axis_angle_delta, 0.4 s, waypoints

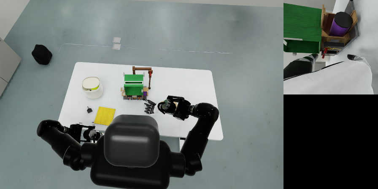R 430 -38 24, 64 76 -15, 0 -19 -98, 62, tips -26 124 205, -30 197 211, -39 127 163, -60 130 156, -82 134 150. L 187 87 -38, 30 -95 1, 0 -1 -100, 23, tips 28 114 189, 30 175 200, 37 127 148, 58 132 141, 79 136 135. Camera -81 -48 1099, 47 2 -88, 4 -100 -1

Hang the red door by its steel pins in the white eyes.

right position: 0.0 0.0 0.0; gripper: 6.6; thumb: 0.0 0.1 0.0; ring: 0.0 0.0 0.0
left position: 0.6 -1.5 0.0; rotation: 0.13 -0.99 0.07 0.2; gripper: 2.2; thumb: 0.0 0.0 0.0
